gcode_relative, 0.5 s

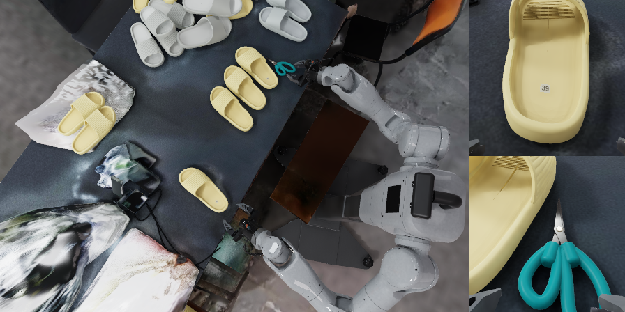R 426 -537 62, 75 -30 -59, -37 -93 0, 57. L 558 154 68, 72 -38 -59, -47 -88 0, 78. Camera 548 165 1355, 4 -19 -98, -98 -21 0

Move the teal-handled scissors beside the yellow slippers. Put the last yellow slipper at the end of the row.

T1 G91 G1 X34.1 Y-11.3 Z-35.4 A0.0 B0.1 C-0.2 S57.4
T2 G91 G1 X39.7 Y-18.1 Z-45.0 A0.0 B0.0 C0.0 S78.8
